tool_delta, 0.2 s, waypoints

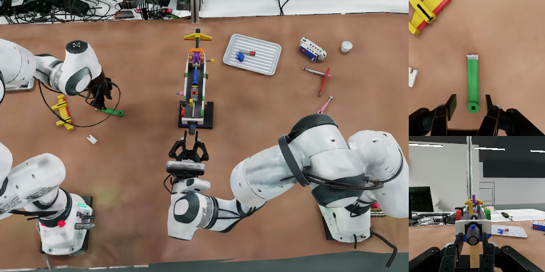R -43 990 476, 8 -3 100, 100 0 -8, 35. L -414 1142 700, -1 100 0, 28 0 96, 51. Camera 1221, 0 90 43, 100 0 0

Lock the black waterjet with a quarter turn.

R500501513504498500501 L500500500500500500501
